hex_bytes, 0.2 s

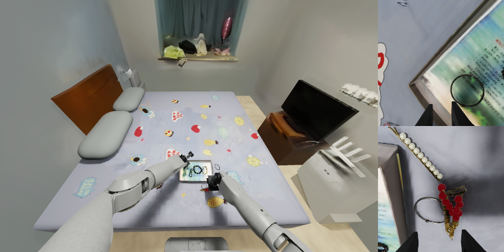R 160 964 312, -20 98 8, 8 10 -99, 37. L -40 947 500, 6 91 40, 68 26 -69, 16. Base. Camera 1041, 0 70 71, 100 0 0

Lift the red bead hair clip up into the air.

7FE8408587E67FA7FE92E7E786B7DB7C67C7806CEF800800800
